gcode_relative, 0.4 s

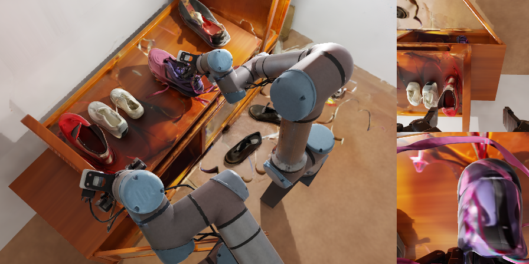R 582 -251 699, 59 -13 -80, 12 99 -7, 10. L 367 311 1001, 49 -1 -87, 0 100 -1, 88. Camera 45 376 1871, 25 -33 -91, -79 -61 0

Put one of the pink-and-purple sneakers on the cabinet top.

T1 G91 G1 X21.9 Y-44.4 Z-11.1 A-0.1 B-2.8 C-0.3 S0.0
